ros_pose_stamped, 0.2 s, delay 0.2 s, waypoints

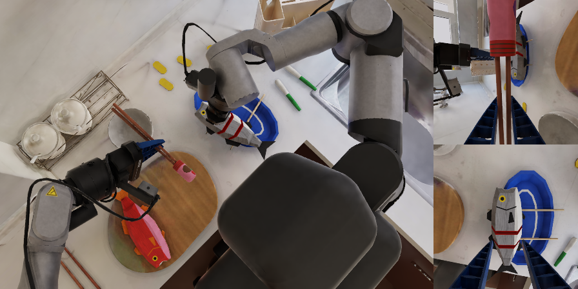R 327 -182 334, 5 2 -100, 26 -97 -1, 45. L 371 8 390, -13 -87 -48, -10 49 -86, 17. Camera 141 30 1240, 15 -15 -98, -70 -71 0
right_pose: {position: {x: 0.3275, y: -0.1817, z: 0.3340}, orientation: {x: -0.991, y: -0.131, z: -0.027, w: 0.007}}
right_gripper: {position: 0.0448}
left_pose: {position: {x: 0.3709, y: 0.0081, z: 0.3897}, orientation: {x: 0.011, y: -0.860, z: 0.504, w: 0.081}}
left_gripper: {position: 0.0172}

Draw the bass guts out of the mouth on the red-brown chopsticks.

right_pose: {position: {x: 0.3276, y: -0.1819, z: 0.3331}, orientation: {x: -0.991, y: -0.131, z: -0.022, w: 0.002}}
right_gripper: {position: 0.0442}
left_pose: {position: {x: 0.3355, y: 0.0149, z: 0.4097}, orientation: {x: -0.044, y: -0.778, z: 0.623, w: 0.069}}
left_gripper: {position: 0.0098}
